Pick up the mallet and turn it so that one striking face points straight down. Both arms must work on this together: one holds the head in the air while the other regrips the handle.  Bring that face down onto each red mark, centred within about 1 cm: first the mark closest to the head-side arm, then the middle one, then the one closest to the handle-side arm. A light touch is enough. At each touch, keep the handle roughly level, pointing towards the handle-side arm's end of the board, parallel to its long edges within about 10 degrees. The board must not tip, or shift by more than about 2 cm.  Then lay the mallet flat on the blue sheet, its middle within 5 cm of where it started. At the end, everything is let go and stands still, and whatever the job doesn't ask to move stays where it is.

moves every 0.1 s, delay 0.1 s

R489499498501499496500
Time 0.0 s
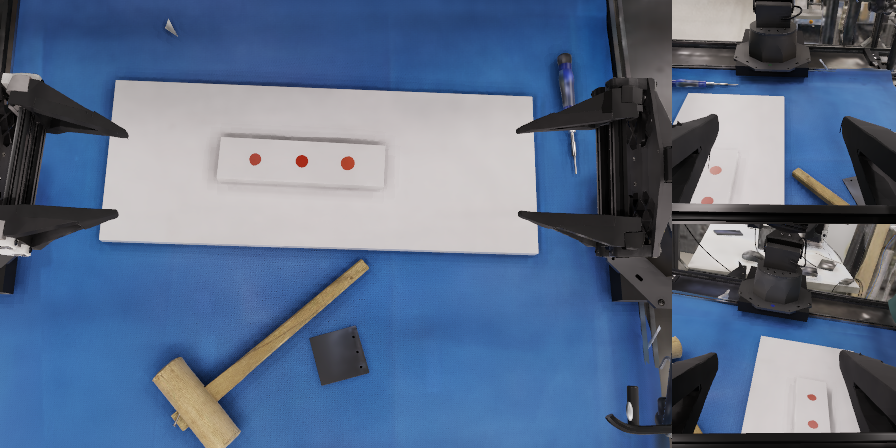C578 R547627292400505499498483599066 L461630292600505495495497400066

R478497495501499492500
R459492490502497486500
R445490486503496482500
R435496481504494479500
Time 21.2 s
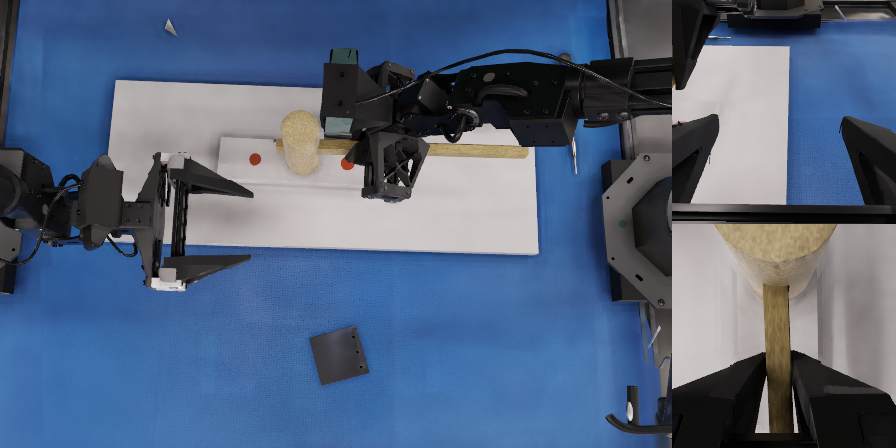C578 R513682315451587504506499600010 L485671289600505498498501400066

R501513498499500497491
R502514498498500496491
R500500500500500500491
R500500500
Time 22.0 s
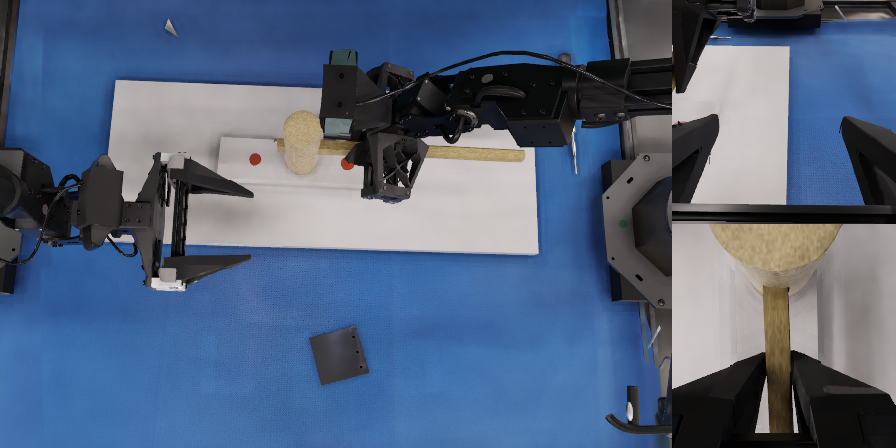C578 R513683315451587504507499600010 L485671289600505498498501400066

R500483499
R512480499
R521480499
R531488498
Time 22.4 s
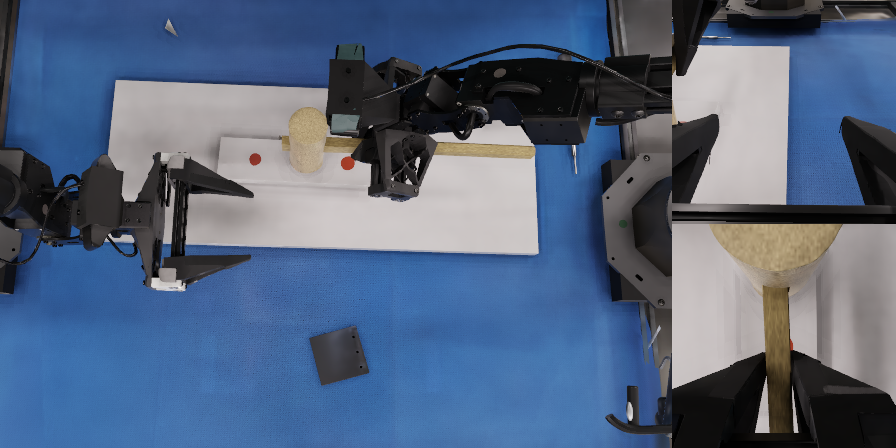C578 R516678314451587504506499600010 L485671289600505498498501400066

R537498498
R528507499
R517513499
R508512500
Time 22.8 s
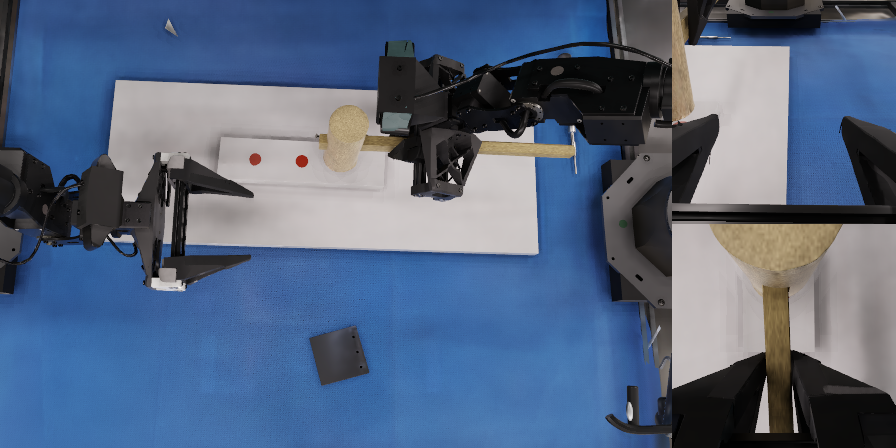C578 R526677314451587504506498600010 L485671289600505498498501400066

R503507500
R501504500
R501504500
R500503500
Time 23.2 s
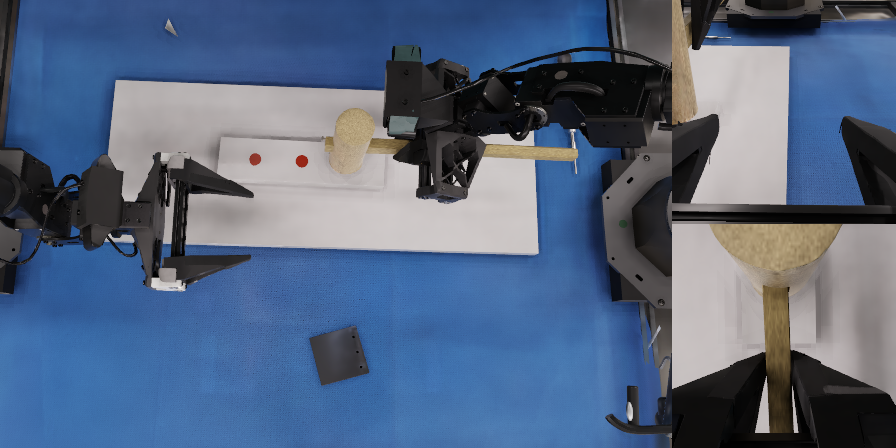C578 R527679314451587504506499600010 L485671289600505498498501400066

R500503500
R500503500
R500502500
R500502500
R501503500
R501503500
R500502501
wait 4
R500502499500500498491
R501505499
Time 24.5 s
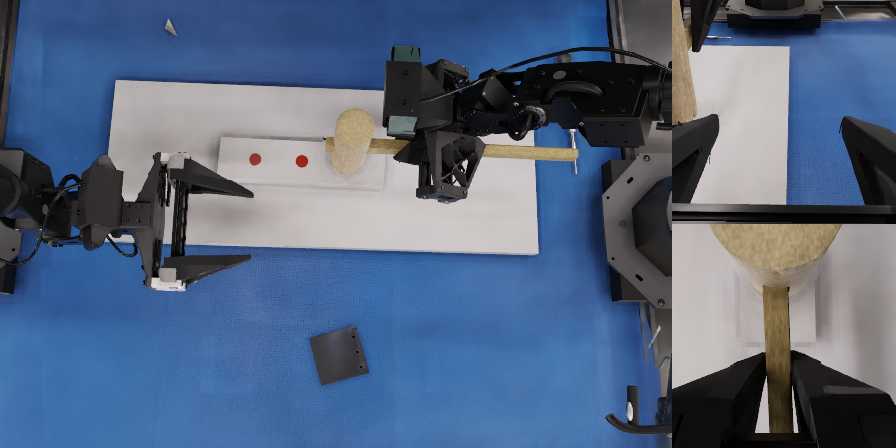C578 R528679314452587504506499600010 L485671289600505498498501400066

R500506499499499498491
R499506499
R499505499499500499491
R499503500
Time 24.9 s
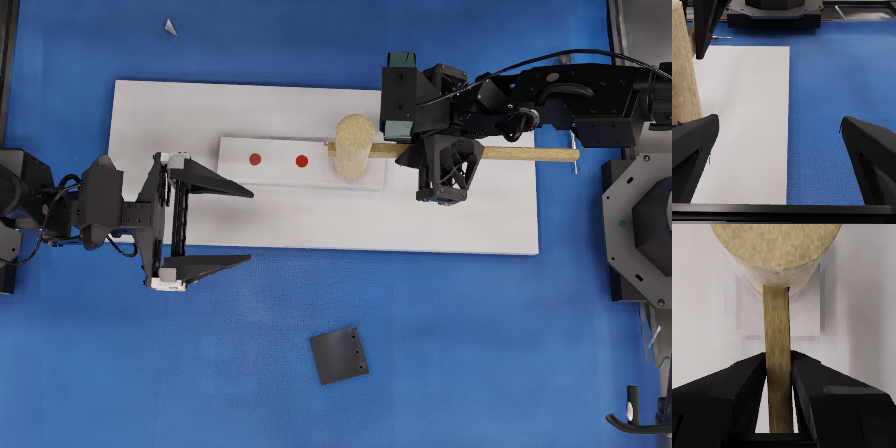C578 R528682313454589503506499600010 L485671289600505498498501400066

R499503501500501499491
R500503501
R500503500500500499491
R500504500
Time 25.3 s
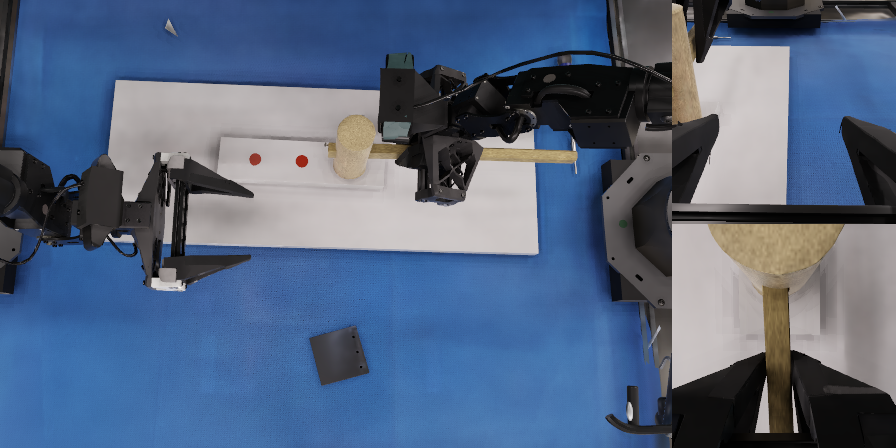C578 R528683313455589503506499600010 L485671289600505498498501400066

R500506499499500498491
R501506499
R501506500
R500500500
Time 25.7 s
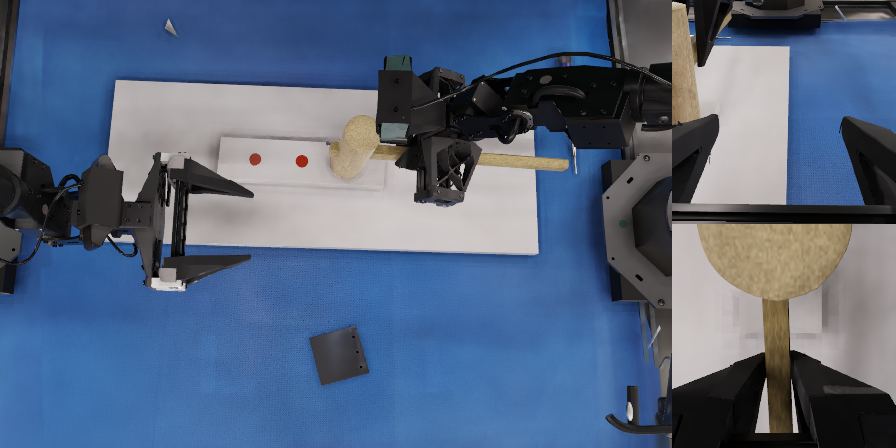C578 R529684313456590503506500600010 L485671289600505498498501400066

R500500500
hold
hold
hold
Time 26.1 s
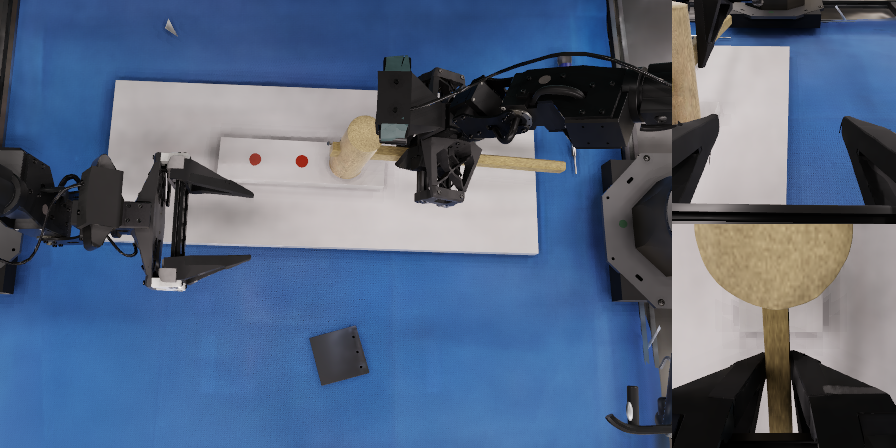C578 R529685313456590502506500600010 L485671289600505498498501400066

R499489500
R499479500
R489475486501500499491
R478473473501500499491
R469479456501497497491
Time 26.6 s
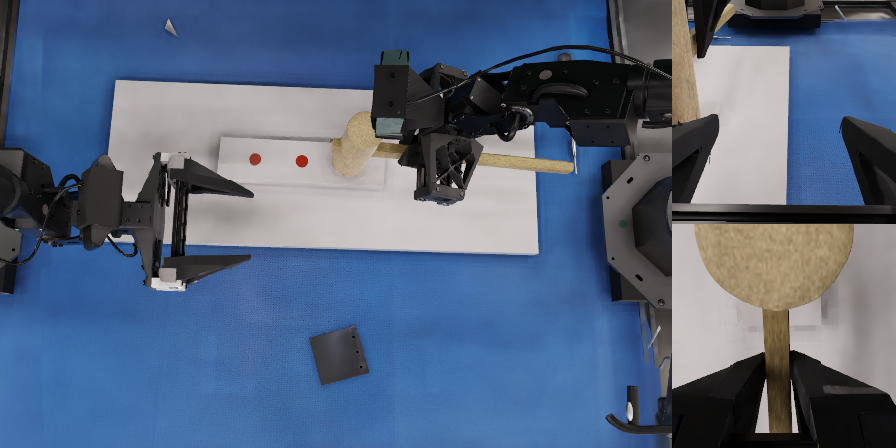C578 R528681312460592503509501600010 L485671289600505498498501400066

R466487448501496495491
R468494450501497494491
R470495455501498494491
R476494465501498496491
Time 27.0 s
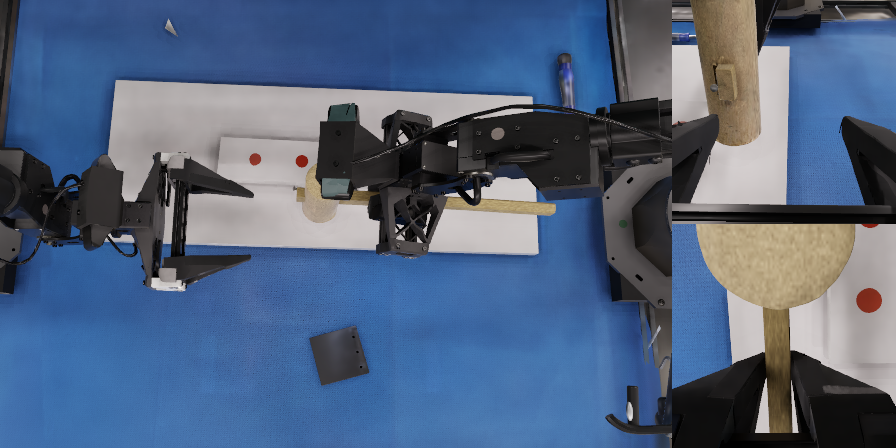C578 R518678296467594502507500600010 L485671289600505498498501400066

R481494474
R488495486
R493495492
R495494496
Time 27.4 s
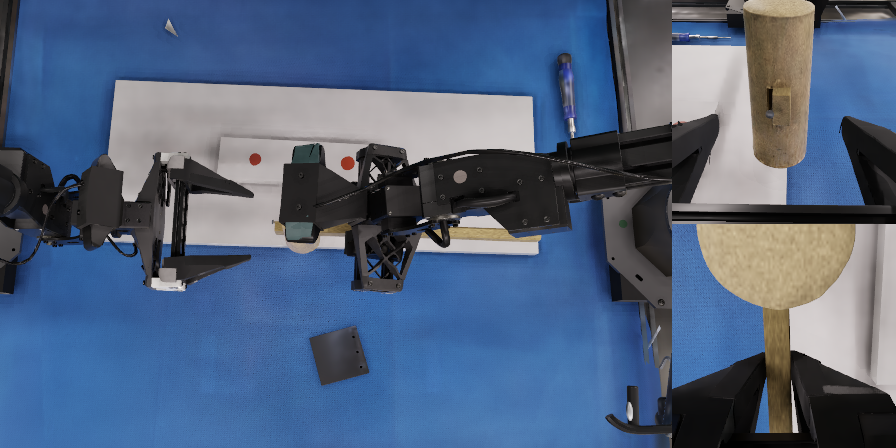C578 R513678288471596502506499600010 L485671289600505498498501400066

R496494496
R496494496
R496495496
R497495497
R498496498
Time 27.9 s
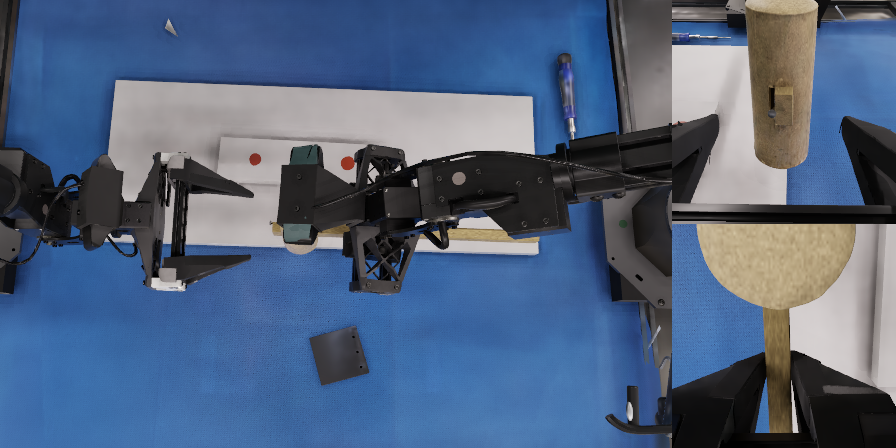C578 R513677288470595502506499600010 L485671289600505498498501400066

R499497499
R499497499
R500498500
R500498500
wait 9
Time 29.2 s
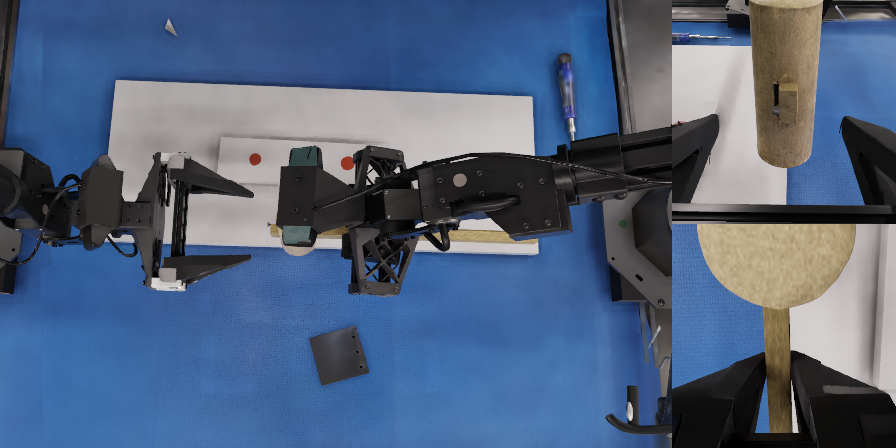C578 R512677287469595502506499600010 L485671289600505498498501400066

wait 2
L509500499
L519500499
L530500498500500499500
L536500498
L533499499500499498500
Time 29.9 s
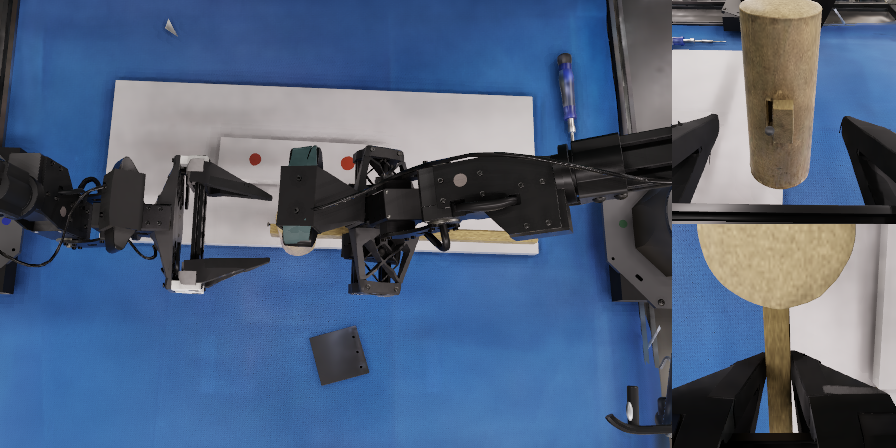C578 R512676287469595502506499600010 L492671288600505497497500400066

L527499500
L516499501
L508498502
L503499502
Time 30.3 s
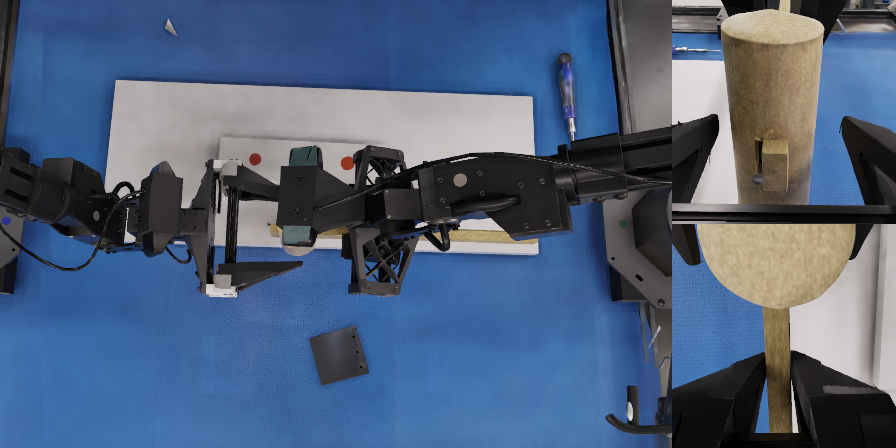C578 R512676287469595502506499600010 L500672287600504498498500400066

L503499502
L503498502
L502497502
L501498501501500499460
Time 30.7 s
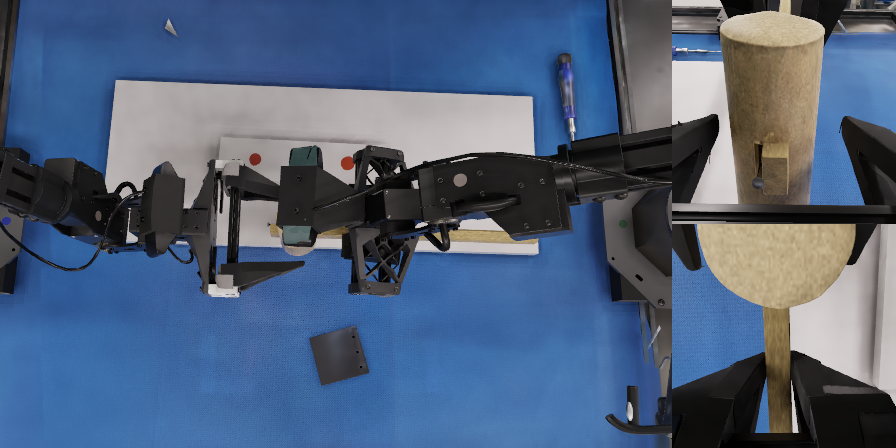C578 R512676287469595502506499600010 L500672287600503498498500400066

L501499501500500500460
L501499501500500500460
L501499499500500500461
L500499499500500500461
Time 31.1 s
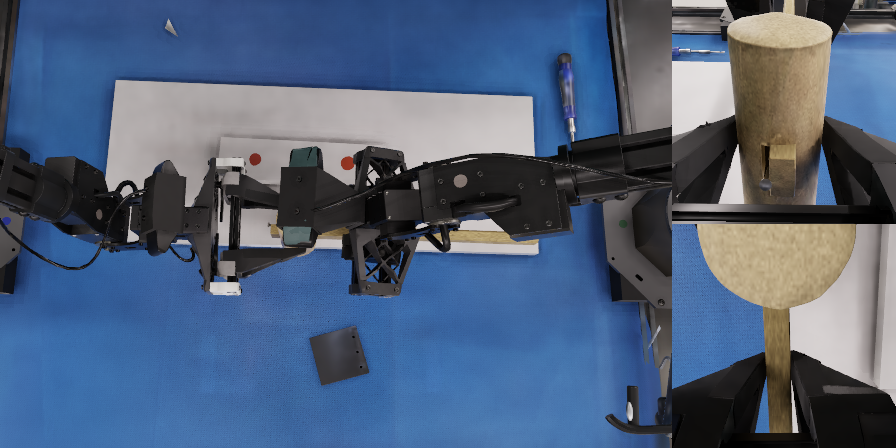C578 R512677287469595502506499600010 L501672288600504498498500400041

L500499499500500500460
R499499501500500499533
R499499501500500499533
R499500501500500500525
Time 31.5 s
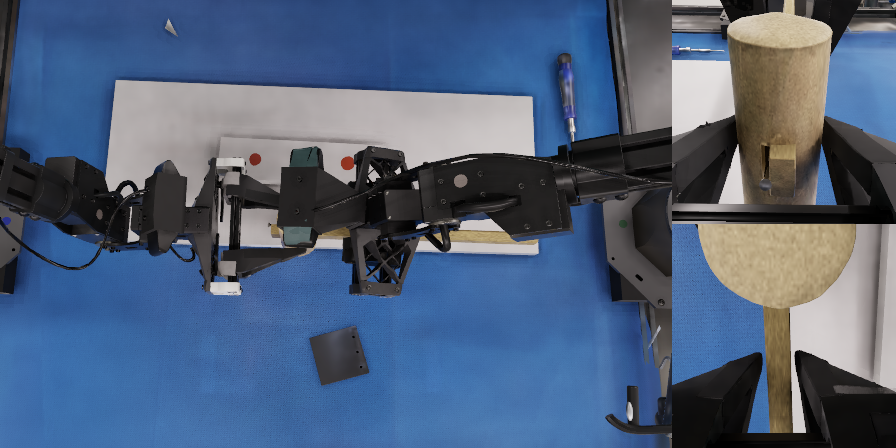C578 R513677287470595502506499600026 L501672288600504498498500400041

R498499500500500500506
R498499500 L500498500
R498499500
L500498499
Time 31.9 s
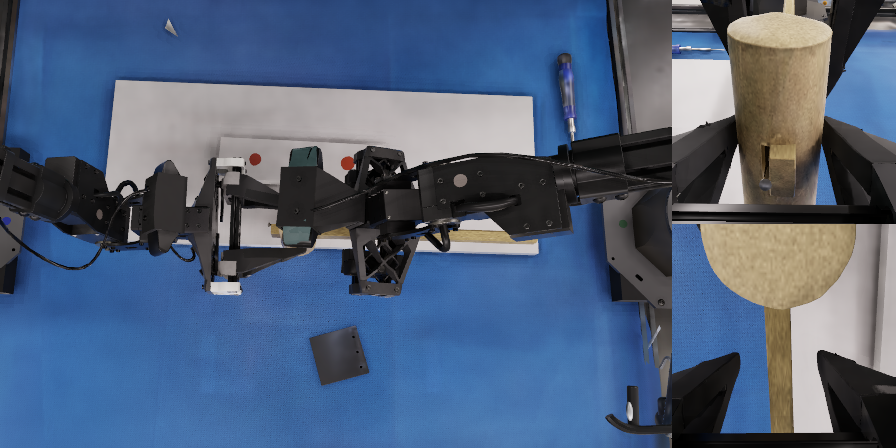C578 R512676287470595502506499600042 L501672288600504498498500400041

R500501500 L500498500516501498490
R501499502500499500500 L500499500532501498490
R501498501 L500499500550500498490
R502498502499499501500 L500500500560500498490
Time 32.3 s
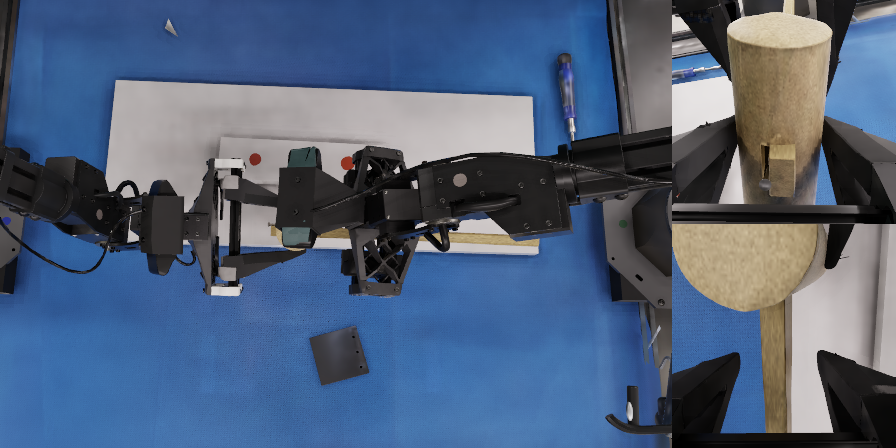C578 R512676287470595502504499600042 L501671287600503498497529404041

R502497503 L500501500565500498490
R502497503499499501500 L500500500565500498490
R503500502 L500500499559500498490
R504500502 L500501499552500498490
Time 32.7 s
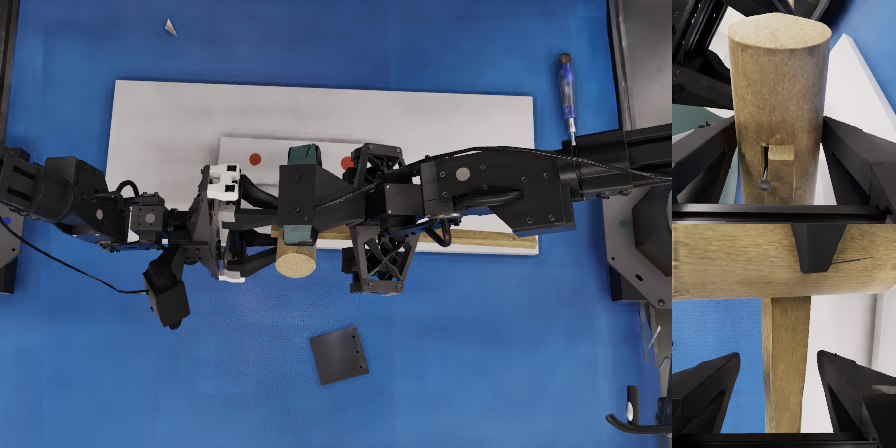C578 R512675287469595501502500600042 L501671288600503498497591459041

R504501502 L500501498534501499490
R503501502 L500502498519501500490
R503502502 L500502499508500501490
R502502501 L500503500
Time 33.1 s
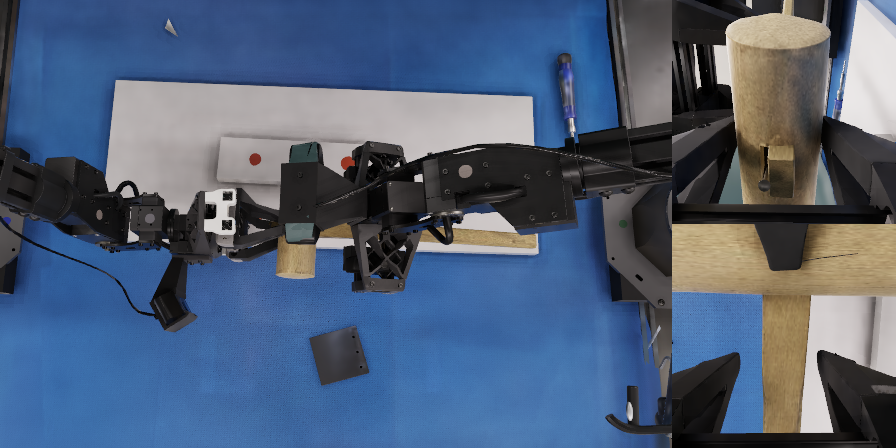C578 R512675287468595500502500600042 L501671288600502498498600500041

R501501500500500500460 L500503499
R500500500500500500460
R501500500500500500473 L500501498
R501500499500500500481
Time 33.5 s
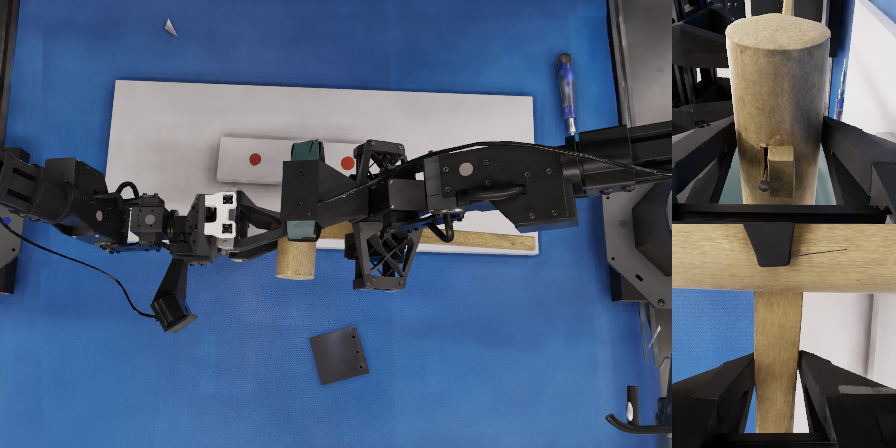C578 R513675288469595501503500600020 L501671288600503498497600502041

R500500498500500500481
R500500499500500500481
L499501500499500500518
L499501500499500500518
L499501500499500500516
hold
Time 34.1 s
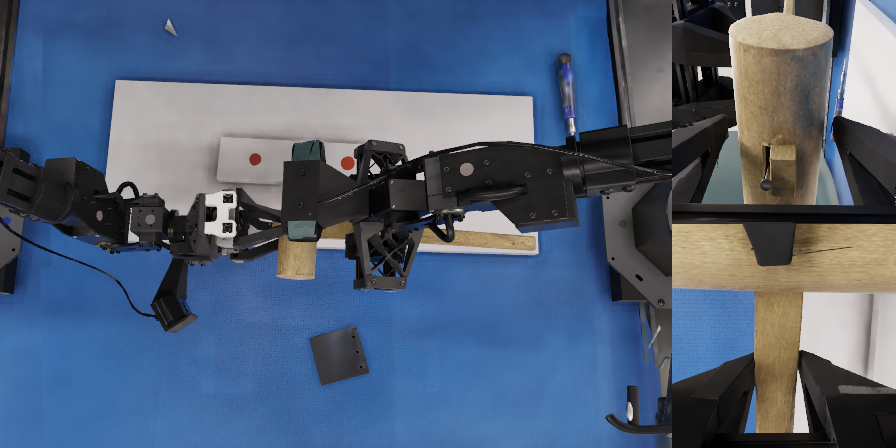C578 R513675288469595501503500600020 L501671288600503498497600501057

hold
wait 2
L488502500
L475502501
R504500488 L460497505500500501509
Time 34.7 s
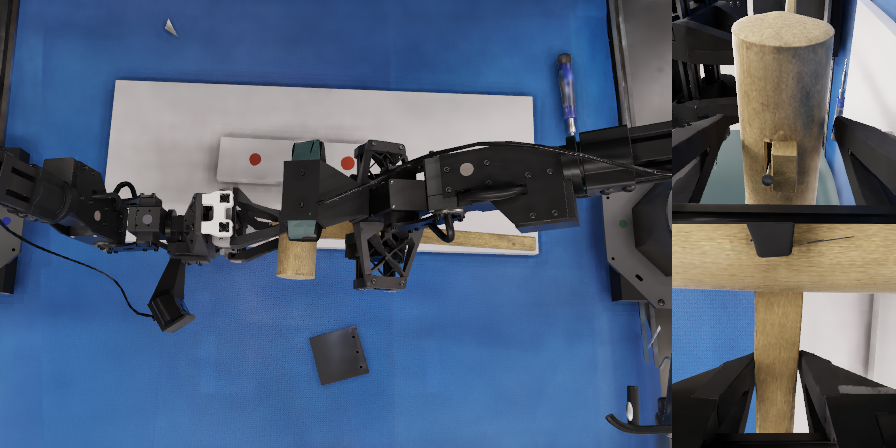C578 R513675288469595501503500600020 L499671288600502498498600501058

R508500476 L451491510500500500509
R502502455500494501490 L458478523500500500505
R494505442500488501490 L468471535
R470512443500479502490 L478473536
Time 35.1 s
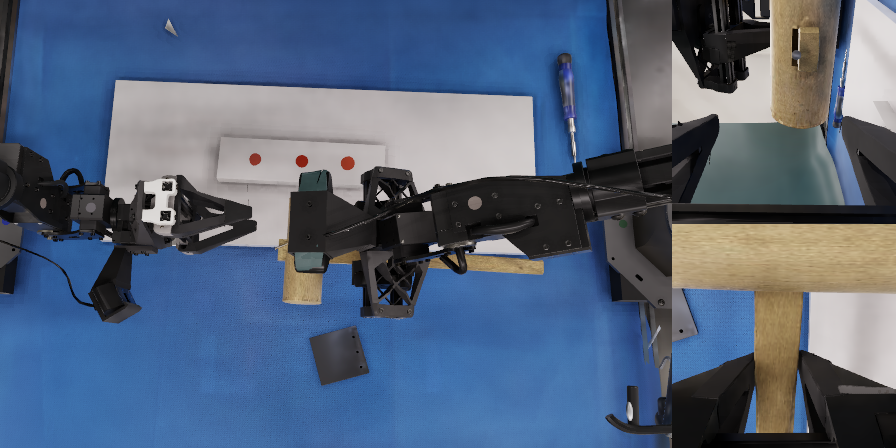C578 R515676278469595499501501600020 L485666291600502496498600500066

R449520450500473502490 L483482528
R437522457499471502490 L489493512
R434522459499472502490 L494499505
R435522458498472502490 L497503502
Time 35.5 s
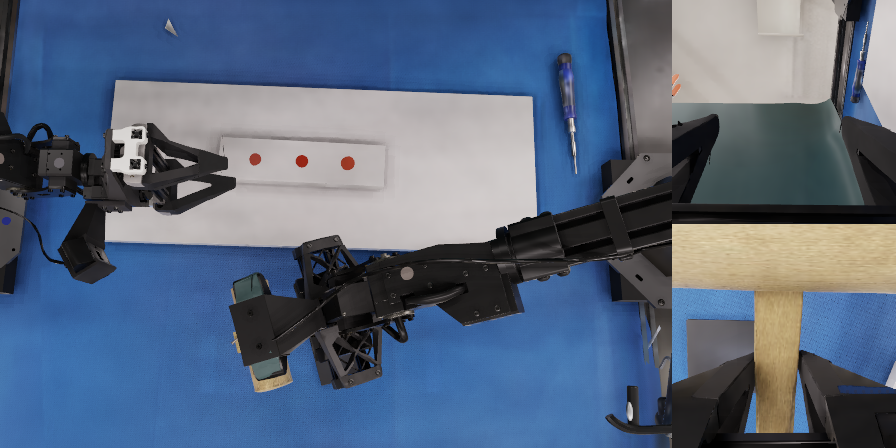C578 R499682261469595489467500595020 L481659300600502498498600500066

R436521456498471502490 L497503501
R450527464498478502490 L497503502
R463532474498485502490 L497503502
R479530485498492501490 L498503503
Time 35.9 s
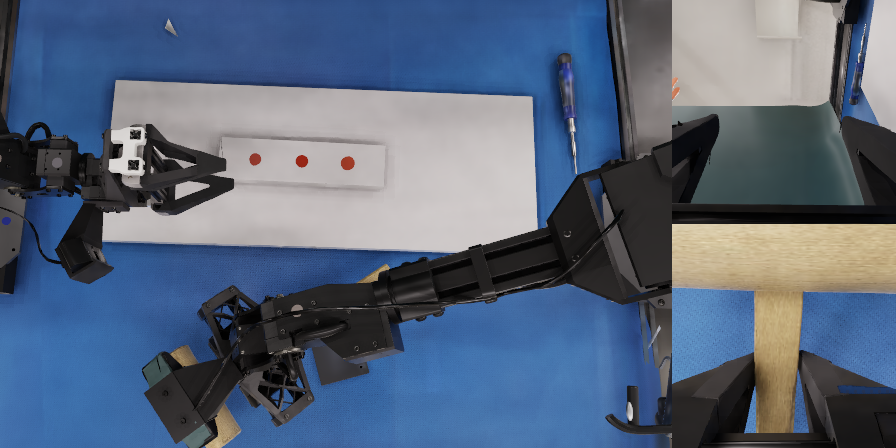C578 R480692248473594479440500580020 L480659300600502497498600500066

R489525492499496501490 L499502502
R493512496
R493502497
R495499497
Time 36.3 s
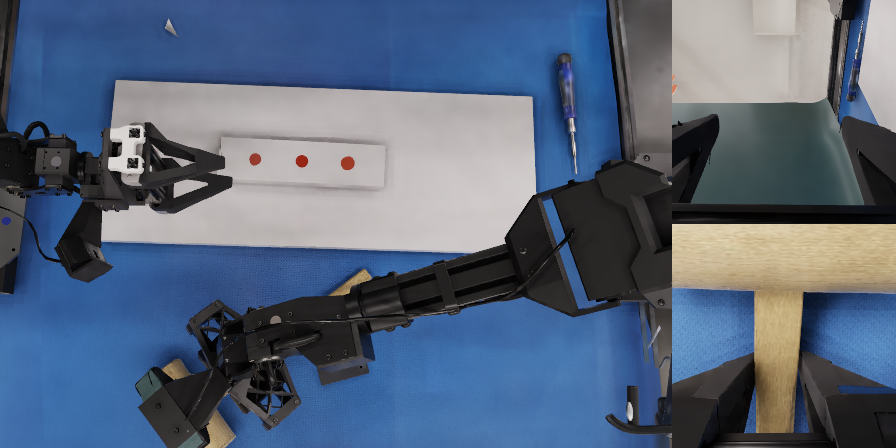C578 R477700246475594478436501577020 L480659300600503498497600500066

R495498497
R496499498
R496499498
R497498498
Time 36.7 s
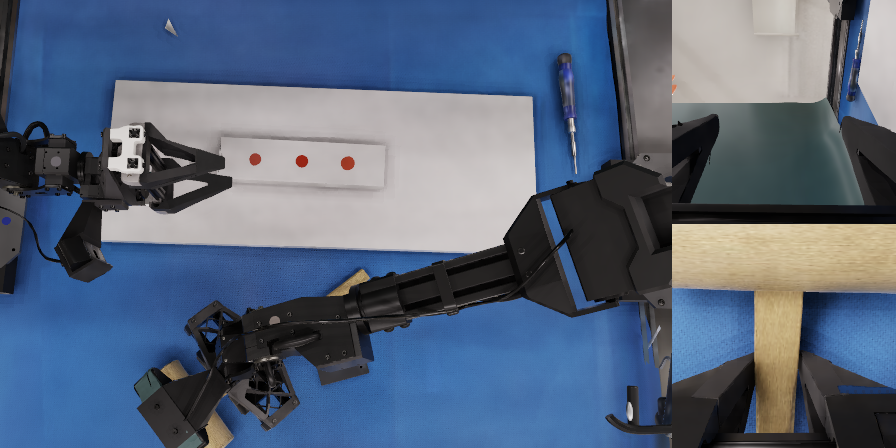C578 R477700246474594477436501577020 L480659300600503498497600500066

R498499499
R498499499
hold
hold
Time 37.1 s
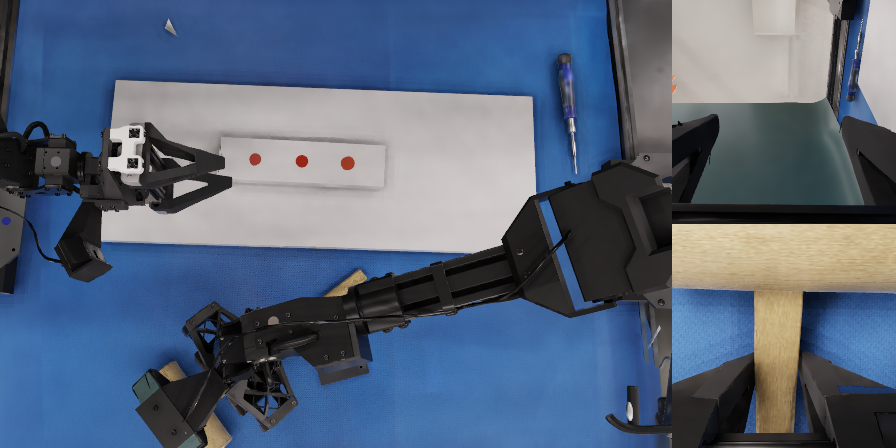C578 R476700245474594477436501577020 L480660300600503498497600500066

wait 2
R500500500500500500529
R500499500500500500529
R500499500500500500523
R501500500500500500505
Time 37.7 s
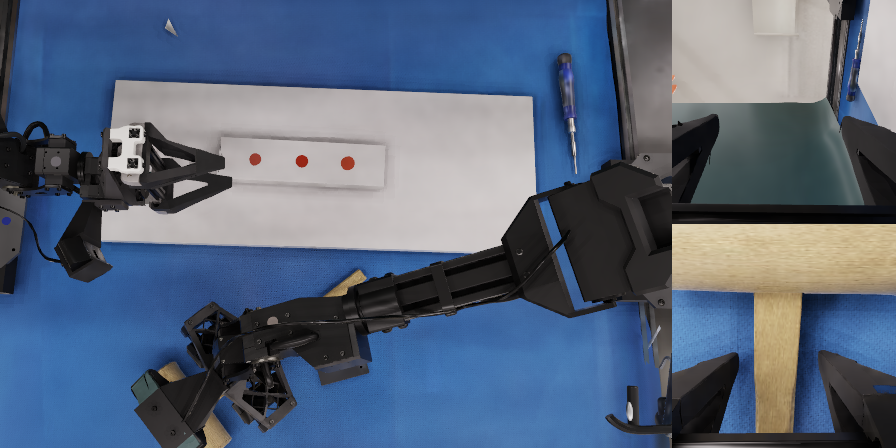C578 R476700245473594477436501576045 L480660300600503498497600500066

hold
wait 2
R501492500
R501483500
R500468502
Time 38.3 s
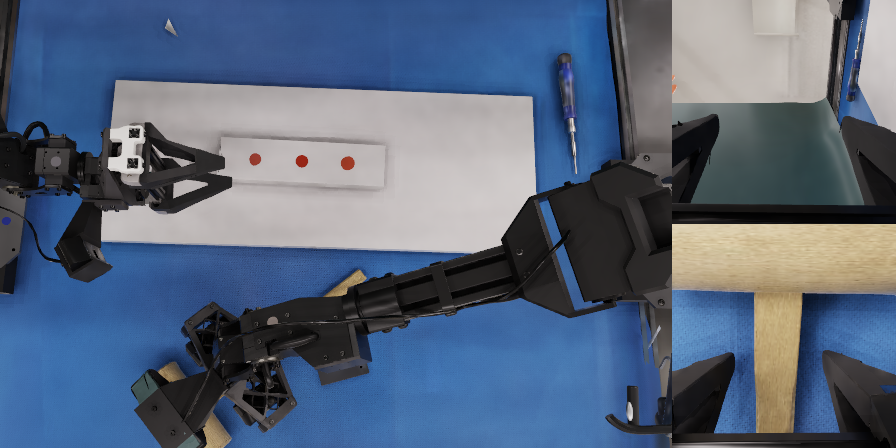C578 R476700245474594477435501576047 L480660300600503498497600500066

R497453503
R493444509499501503509
R491446515499501503509
R491457517500501502508
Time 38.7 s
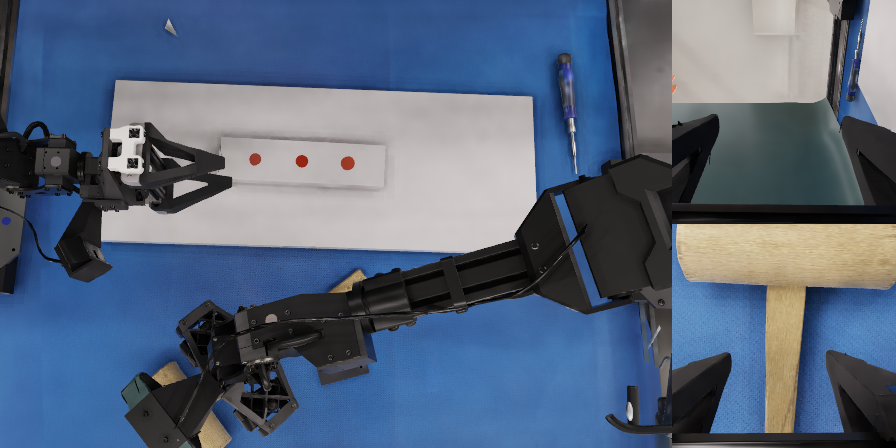C578 R477690245476594477434502575053 L480660300600503498497600500066

R491465518
R493475514500502502500
R495481508500501503500
R496484505500501503500
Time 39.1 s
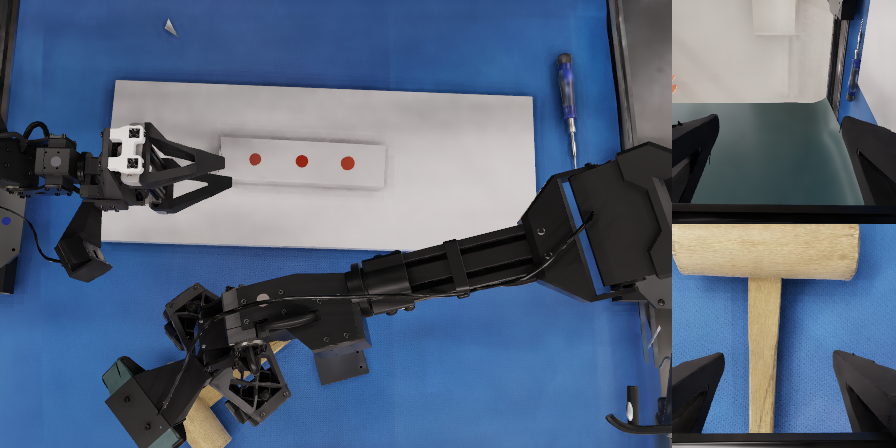C578 R475683249476594477435502576059 L480660300600503498497600500066

R496485505499501503500
R497486505
R497486505
R498491504
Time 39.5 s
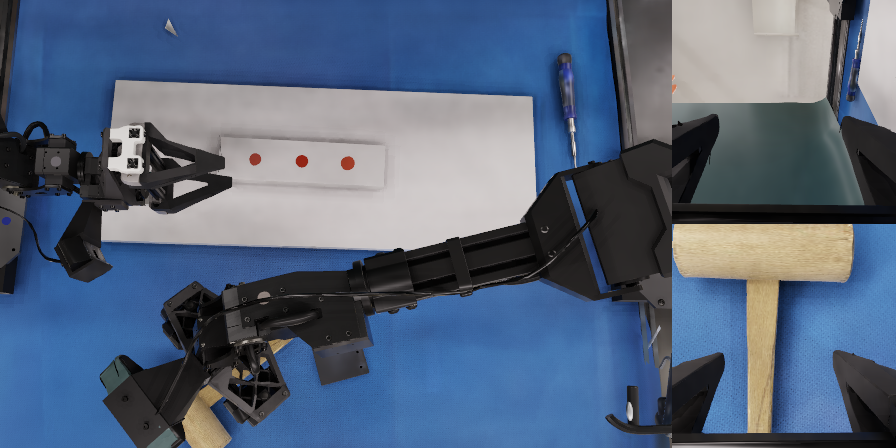C578 R475681249475594477435501576059 L480660300600503498497600500066

R499497504
R500500502
hold
hold
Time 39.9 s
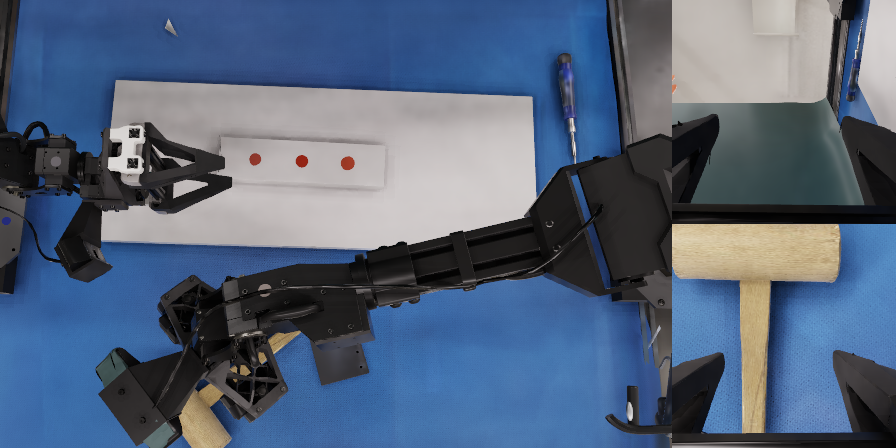C578 R474679250473593476436501576059 L480660300600503498497600500066

hold
hold
hold
hold
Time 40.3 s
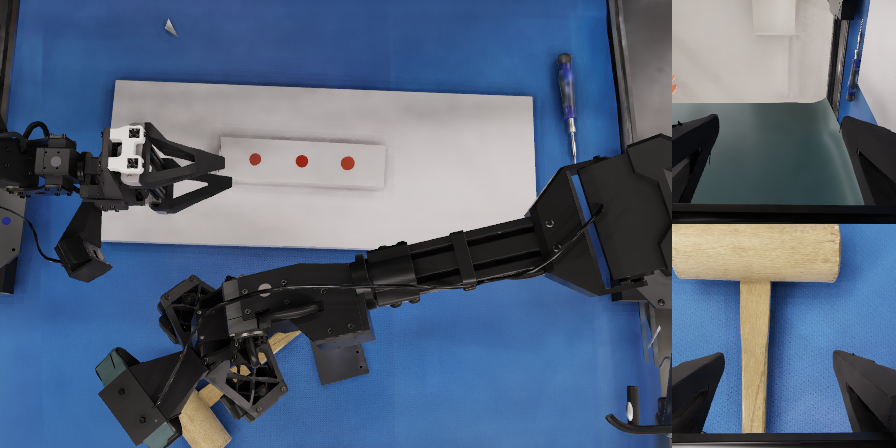C578 R474679250473593476436501576059 L480660300600503498497600500066

hold
hold
hold
hold
